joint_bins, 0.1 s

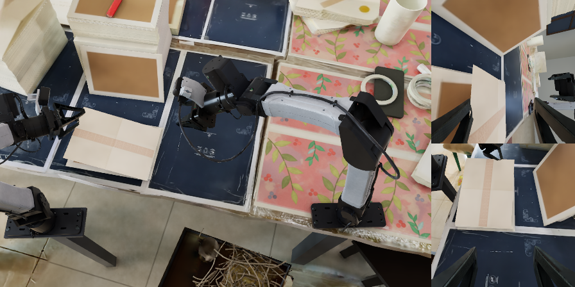R joints 55 105 80 -17 -21 -18, 243 32 166, 10 77 -63, 99 -13 0, 62. L joints 16 80 27 -5 67 -19, 275 333 100, 45 -83 -33, -8 -40 91, 68. Camera -256 -29 1026, 43 -2 -90, -3 -100 1

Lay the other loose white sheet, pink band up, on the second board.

128 128 128 128 128 128 159 129 132 127 133 128 129 229
